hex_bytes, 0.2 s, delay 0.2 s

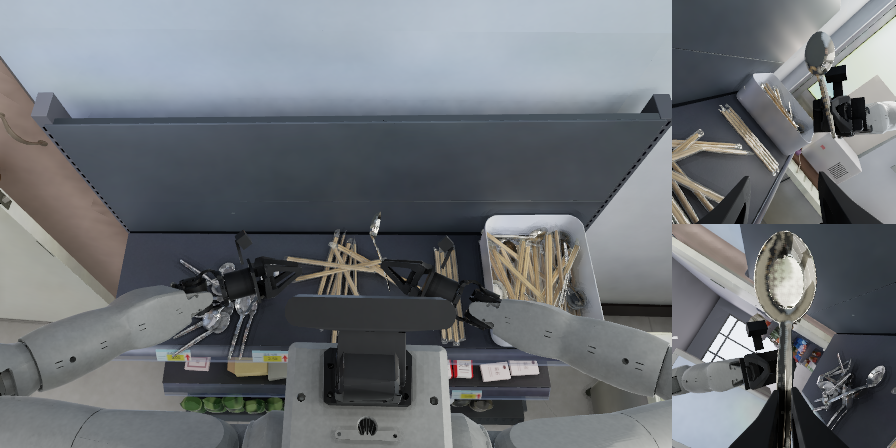R 83 1064 460, -90 -9 43, 16 85 51, 8. L -109 1089 465, 95 7 31, 26 -73 -63, 44. Camera 1330, -2 89 46, 100 2 0

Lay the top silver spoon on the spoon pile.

7B58108F68DE87C806FFF81587086B7628E57927F9
